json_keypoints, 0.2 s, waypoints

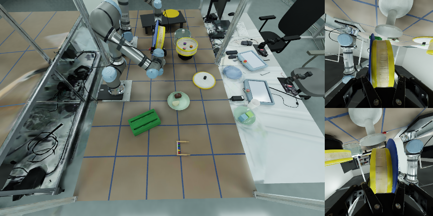R 398 -75 264, 0 100 0, -97 0 24, 73. L 395 121 267, 1 -100 0, 97 1 -23, 73. Camera 424 -1125 998, 0 49 -87, 100 -1 -1
{"right": {"points": [397.4, -195.4, 263.8, 442.7, -75.4, 253.3, 352.4, -75.3, 275.1]}, "left": {"points": [394.0, 240.5, 267.5, 440.2, 121.0, 256.3, 350.1, 120.1, 278.1]}}

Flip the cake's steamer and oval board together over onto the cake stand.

{"right": {"points": [396.9, -194.6, 279.6, 422.6, -74.5, 282.2, 370.7, -74.6, 278.2]}, "left": {"points": [395.0, 241.3, 283.4, 422.2, 121.5, 285.3, 370.1, 121.0, 281.2]}}
